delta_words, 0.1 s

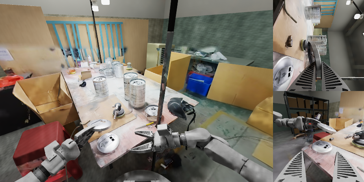R -16 550 391, -94 30 18, 19 2 98, 103. L -251 490 429, 48 1 88, 1 -100 1, 16. Base. Camera 640, -1 50 87, 100 1 0

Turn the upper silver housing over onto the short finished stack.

R right 0 tipaway 0 close 1 L up 2 away 1 tipaway 11 tipleft 21 close 16 B500500500
